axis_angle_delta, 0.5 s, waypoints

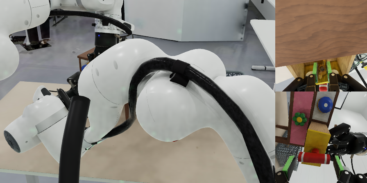R 502 106 199, 92 -38 2, 6 19 98, 77. L 549 89 203, -33 2 -94, -37 -92 10, 18. Camera -410 -157 671, 88 12 -46, 13 -99 0

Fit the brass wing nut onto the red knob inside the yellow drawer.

right position: -0.2 0.6 -0.1; rotation: -0.93 0.38 -0.02 55.3; gripper: 7.6
left position: 0.1 0.0 0.0; rotation: -0.34 -0.90 0.28 0.2; gripper: 0.0
